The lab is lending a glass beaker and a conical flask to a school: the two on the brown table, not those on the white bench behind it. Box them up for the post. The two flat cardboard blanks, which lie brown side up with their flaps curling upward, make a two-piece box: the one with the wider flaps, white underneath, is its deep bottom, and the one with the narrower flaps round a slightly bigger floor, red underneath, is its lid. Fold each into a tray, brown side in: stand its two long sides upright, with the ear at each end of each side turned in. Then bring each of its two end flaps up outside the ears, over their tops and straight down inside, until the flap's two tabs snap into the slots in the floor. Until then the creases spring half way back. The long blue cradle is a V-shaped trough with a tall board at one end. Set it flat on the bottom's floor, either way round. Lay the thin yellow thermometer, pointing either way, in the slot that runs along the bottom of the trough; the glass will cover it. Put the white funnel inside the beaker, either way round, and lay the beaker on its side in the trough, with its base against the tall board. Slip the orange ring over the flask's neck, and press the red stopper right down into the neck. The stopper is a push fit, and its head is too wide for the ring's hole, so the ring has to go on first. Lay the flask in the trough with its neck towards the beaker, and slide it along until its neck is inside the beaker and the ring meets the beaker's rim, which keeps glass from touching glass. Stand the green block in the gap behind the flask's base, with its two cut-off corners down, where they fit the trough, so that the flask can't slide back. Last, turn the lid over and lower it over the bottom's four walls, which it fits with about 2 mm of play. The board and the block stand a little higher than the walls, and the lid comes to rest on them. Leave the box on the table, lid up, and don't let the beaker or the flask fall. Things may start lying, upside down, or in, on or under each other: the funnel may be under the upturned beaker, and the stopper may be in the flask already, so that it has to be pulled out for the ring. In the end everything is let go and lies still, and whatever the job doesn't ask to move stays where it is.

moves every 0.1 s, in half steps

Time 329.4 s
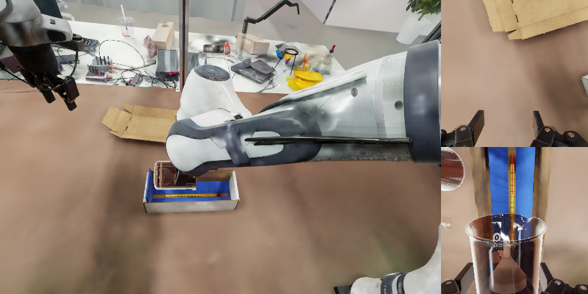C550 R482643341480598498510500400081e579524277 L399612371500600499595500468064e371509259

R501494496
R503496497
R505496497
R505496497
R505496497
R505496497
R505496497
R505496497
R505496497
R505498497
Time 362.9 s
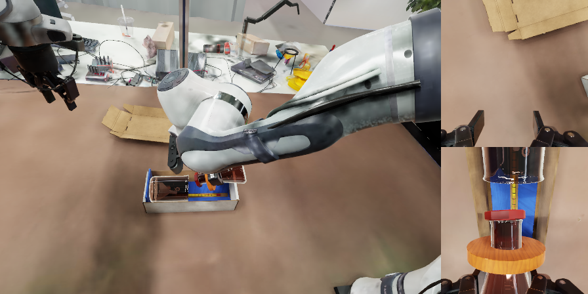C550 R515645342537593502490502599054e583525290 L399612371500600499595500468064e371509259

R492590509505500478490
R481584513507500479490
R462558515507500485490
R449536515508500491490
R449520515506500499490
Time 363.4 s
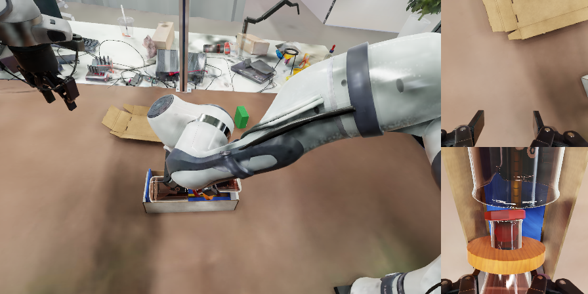C550 R513657341542591502490502599054e576533293 L399612371500600499595500468064e371509259

R457514514505500507490
R467516512503502515490
R472522508501502521490
R481526505498502524490
R490524500497502526490
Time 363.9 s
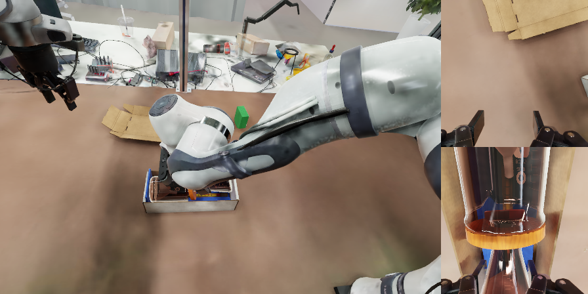C550 R506661343532595503490500600054e576533294 L399612371500600499595500468064e371509259

R494520495497500529490
R496516492496500530490
R499512489496498530490
R500512487496498530490
R500512487496498530490
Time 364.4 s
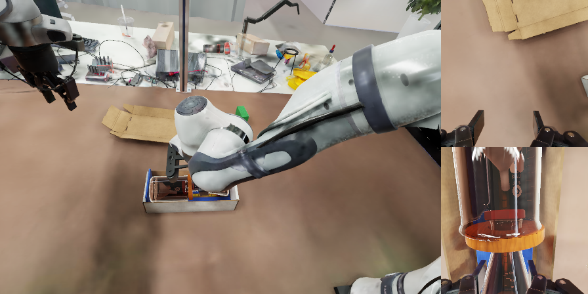C550 R504665344513599502492499600054e581530295 L399612371500600499595500468064e371509259

R500512487496498530490
R495512488496498523490
R489510488496496517490
R481506489497496510490
R476504488496496505490
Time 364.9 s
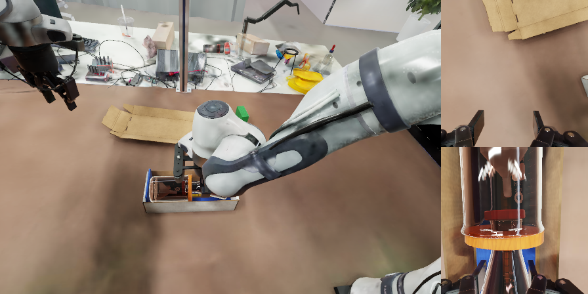C550 R503667343501600501492499600054e584528296 L399612371500600499595500468064e371509259

R474504491
R477504494
R474506497
R470508499
R469508500
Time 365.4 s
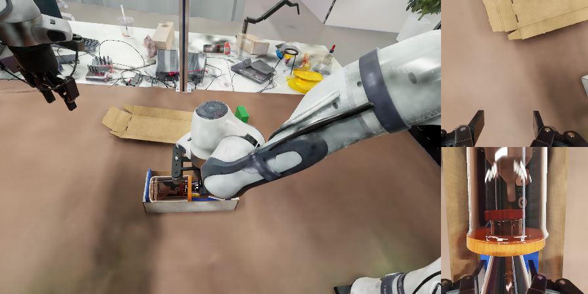C550 R502666341500600501491499600054e584528296 L399612371500600499595500468064e371509259

R472510500
R474512500
R477512499
R479512501
R479512501
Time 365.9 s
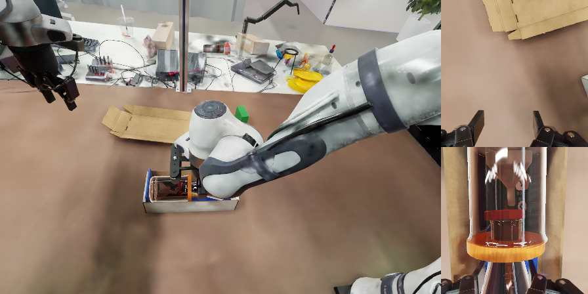C550 R500666341499600501490499600054e584528296 L399612371500600499595500468064e371509259

R482512500
R489510501
R494506501
hold
hold
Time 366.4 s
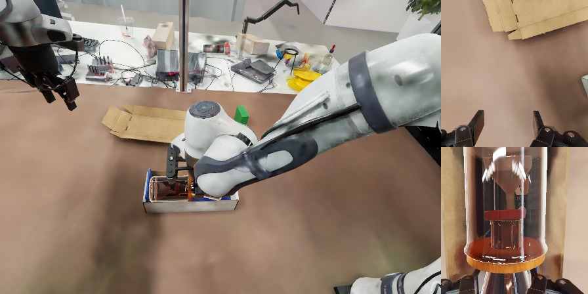C550 R498668342500600499490501600054e582530297 L399612371500600499595500468064e371509259

hold
hold
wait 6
R498500499502500501514
R500500500502500501510
R500500500502500501510
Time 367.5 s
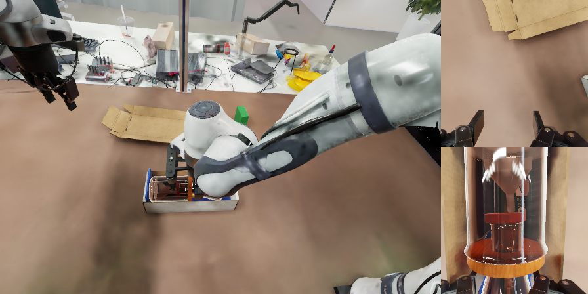C550 R498668341500600499490501599061e582530297 L399612371500600499595500468064e371509259

R501500498502500501506
R506500502
R507498504
R509498505
R510498503
R509498502
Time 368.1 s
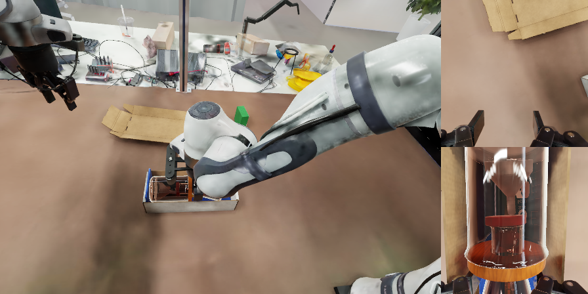C550 R497668341499600500490500600064e582530297 L399612371500600499595500468064e371509259

R507498501
R507498501
R506460499
R506422499
R506386499
R511362496
R513392490
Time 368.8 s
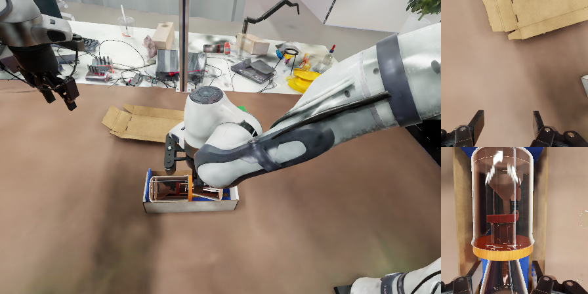C550 R497655344498600502490498599064e586526294 L399612371500600499595500468064e371509259

R511430486
R511470483494500498500
R511494481493500496500
R510502482493500496500
R507500482493500496500
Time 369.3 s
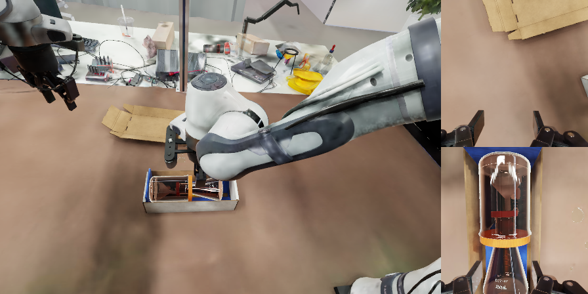C550 R498649343499600502491498600064e589522292 L399612371500600499595500468064e371509259

R503496487
R501496493
R498494499
R499494502
R497494503
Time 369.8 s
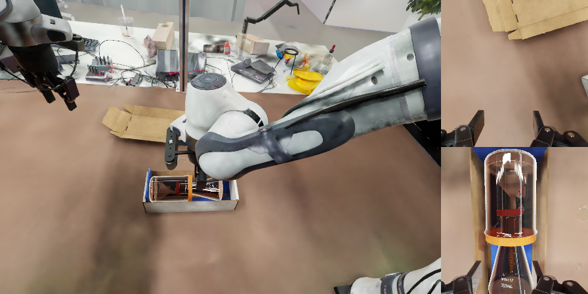C550 R499649341500600499491501600064e589522292 L399612371500600499595500468064e371509259

R497494503
R497496503
hold
hold
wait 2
R511502527
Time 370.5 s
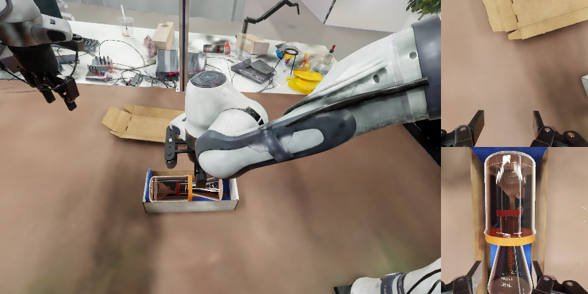C550 R499649342500600500490500600064e590522292 L399612371500600499595500468064e371509259

R524502556500498500500
R535504581500496500500
R529504571
R528508573500496500505
R527510574500496500505
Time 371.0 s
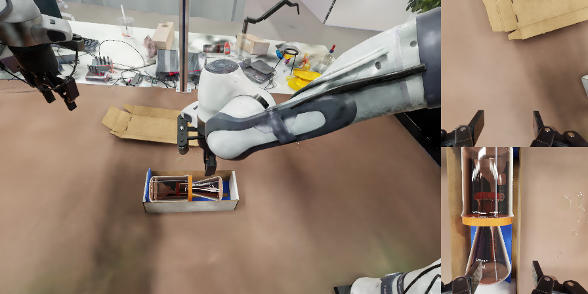C550 R505647353500600500488500599067e592522295 L399612371500600499595500468064e371509259

R528512583500494500500
R521514569
R523514573
R523516576501496498500
R525514586
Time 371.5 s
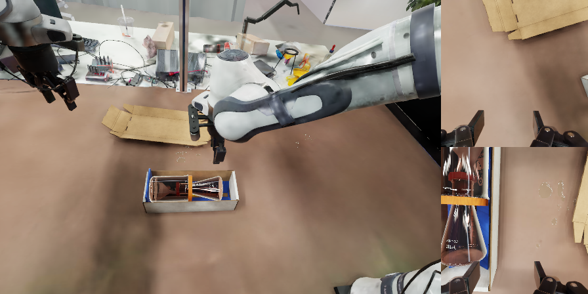C550 R511647366499600500486500599069e593524300 L399612371500600499595500468064e371509259

R519514571
R523514576500496500505
R525516580500494500505
R527514590500494500500
R520516573
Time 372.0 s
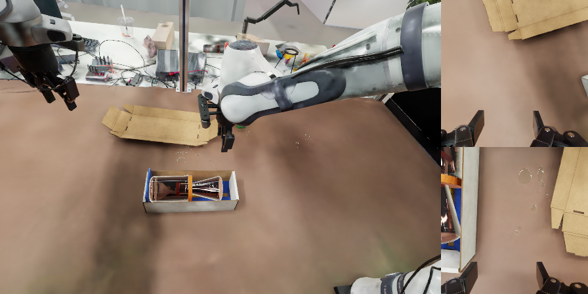C550 R518647380499600500483500599074e594527305 L399612371500600499595500468064e371509259

R520516576501496498500
R522516580
R525516589501494498500
R520514576
R522516580501496498505
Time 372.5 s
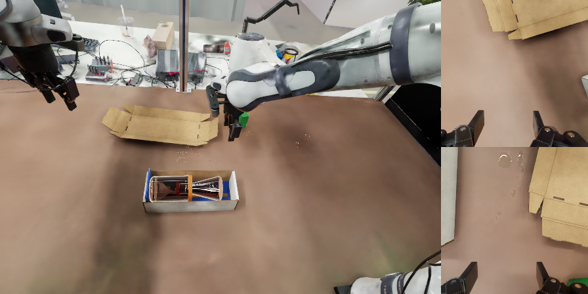C550 R523647393499600500481500598075e595530310 L399612371500600499595500468064e371509259

R524516584501496498505
R526516594501496498500
R519516578
R521518582501496498500
R521518585501494498500
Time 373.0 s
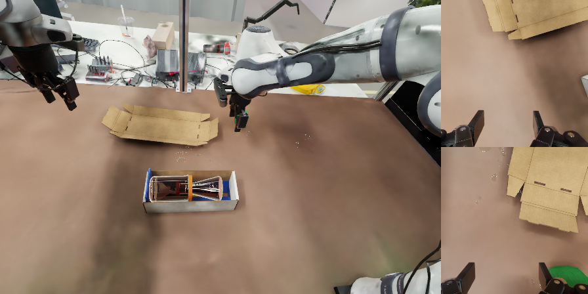C550 R529647405499600500478500598079e596535316 L399612371500600499595500468064e371509259

R526516594501494498500
R520516579
R522518583501496498505
R523518589501496498505
R523518594501494498505
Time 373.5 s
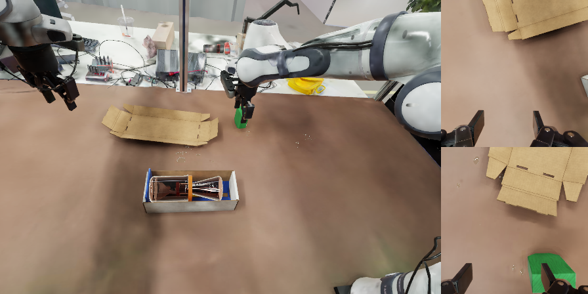C550 R536647418499600499476501597085e597542323 L399612371500600499595500468064e371509259

R518518582
R514518577
R511518569
R507518560
R505516556503496497500
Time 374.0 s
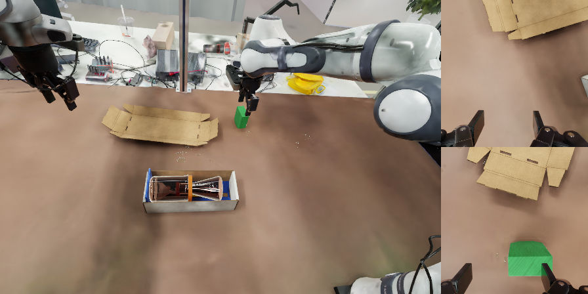C550 R540648429499600499474501597085e598550328 L399612371500600499595500468064e371509259

R503516549
R503516544
R502516541
R503516537
R503516537
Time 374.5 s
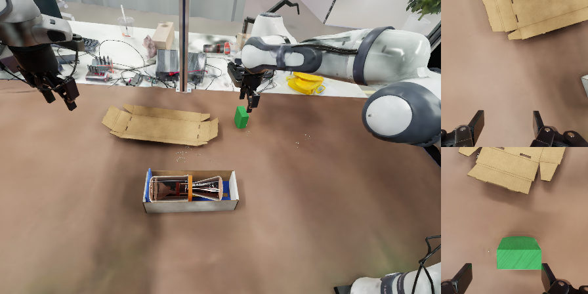C550 R542648434499600498473502596085e597555331 L399612371500600499595500468064e371509259

R505516535
R501516530
R498516524
R498516519
R497514516
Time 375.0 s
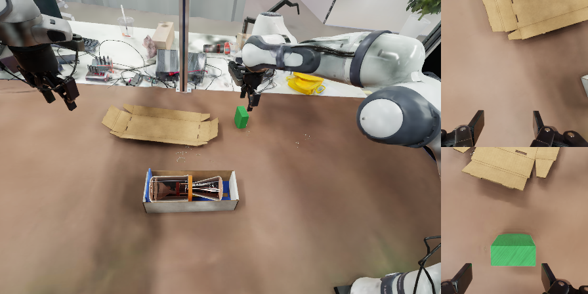C550 R543648436499600498473502596085e597558332 L399612371500600499595500468064e371509259

R496514515
R497514513
R498512512
R498510509
R498504506
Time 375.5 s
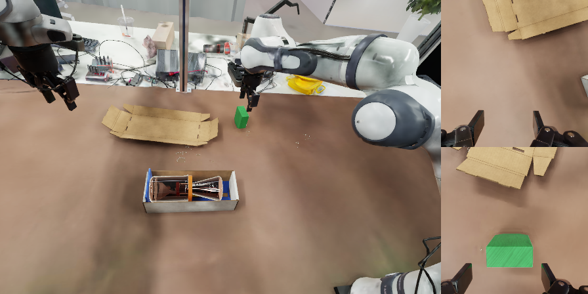C550 R542650438500600499473501596085e597560333 L399612371500600499595500468064e371509259

R497500503
hold
R503496503
R504498501
R504500498
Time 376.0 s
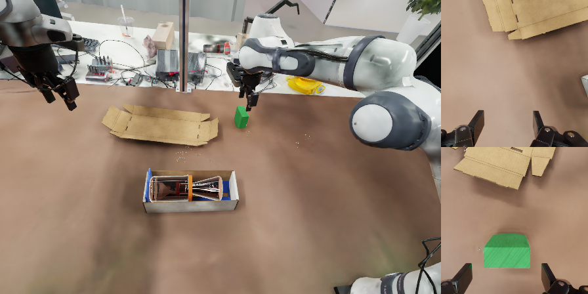C550 R542650438500600500472500596085e596561333 L399612371500600499595500468064e371509259

R503500497
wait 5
R501524496
R501544496499500502500
R500548497
R497552500
R496548505
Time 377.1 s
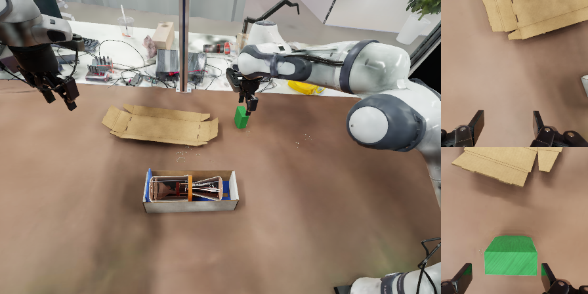C550 R543656437501600498472502596085e596563334 L399612371500600499595500468064e371509259

R496542507
R496528507
R496524507
R496520507
R496522507
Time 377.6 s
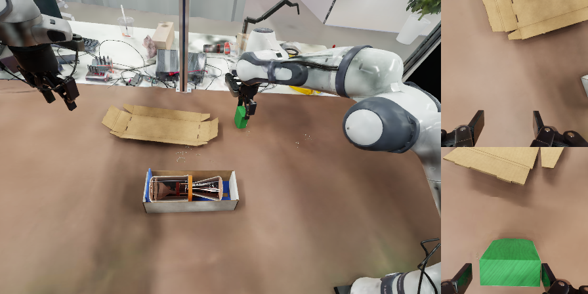C550 R542661437501600498472502596085e595565334 L399612371500600499595500468064e371509259

R496524507
R496526507
R496524507
R496518507
R496512507
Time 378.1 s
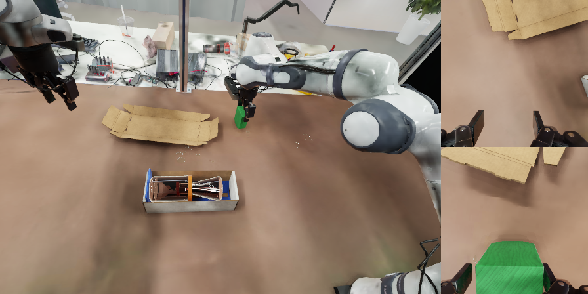C550 R542664437501600498472502596085e595567335 L399612371500600499595500468064e371509259

R496506507
R496504507
R496504507
R496504507
R498504506503500503460
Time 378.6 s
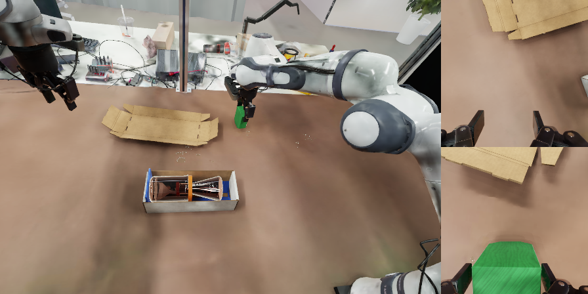C550 R542665438501600499472501596084e595567335 L399612371500600499595500468064e371509259

R499502502502500501460
R498500499502500501460
R498500499500500500460
R500500497500500500460
R500498497500500500460
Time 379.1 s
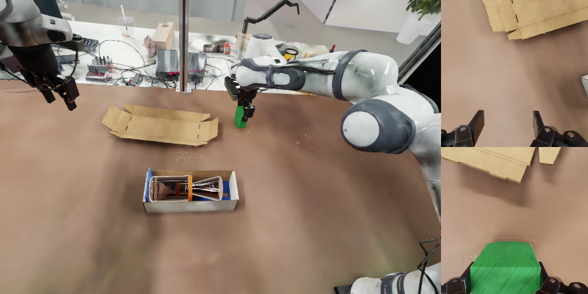C550 R542665438501600500472500596073e595567335 L399612371500600499595500468064e371509259

hold
hold
hold
hold
hold
hold
